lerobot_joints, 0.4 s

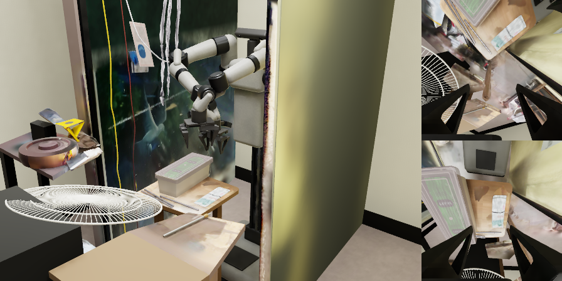R joints -77 19 -82 -97 -22 -24 -69, 346 75 185, -1 1 -100, -10 99 1, 71. L joints -95 25 -96 -52 19 -19 -72, 533 164 285, -1 0 -100, -83 55 0, 89. Camera 1645 1198 853, -71 -62 -34, -66 75 0
{"right_j1.pos": -76.7, "right_j2.pos": 19.5, "right_j3.pos": -82.3, "right_j4.pos": -97.4, "right_j5.pos": -22.5, "right_j6.pos": -24.0, "right_j7.pos": -69.5, "right_grip.pos": 79, "left_j1.pos": -95.1, "left_j2.pos": 24.8, "left_j3.pos": -96.1, "left_j4.pos": -51.7, "left_j5.pos": 18.9, "left_j6.pos": -19.1, "left_j7.pos": -71.6, "left_grip.pos": 99}

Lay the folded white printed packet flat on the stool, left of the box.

{"right_j1.pos": -79.3, "right_j2.pos": 22.0, "right_j3.pos": -81.6, "right_j4.pos": -99.5, "right_j5.pos": -19.7, "right_j6.pos": -24.5, "right_j7.pos": -71.1, "right_grip.pos": 80, "left_j1.pos": -95.1, "left_j2.pos": 24.8, "left_j3.pos": -96.1, "left_j4.pos": -51.7, "left_j5.pos": 18.9, "left_j6.pos": -19.1, "left_j7.pos": -71.6, "left_grip.pos": 98}
